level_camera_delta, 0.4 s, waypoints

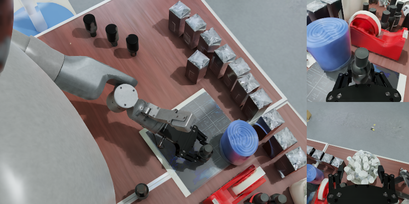R 366 659 62, 54 57 62, 74 2 -67, 69. L 129 916 233, 82 40 -42, -45 0 -89, 32. Camera 974, 0 93 38, 100 0 0

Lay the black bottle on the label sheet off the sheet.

L473467517508491517468
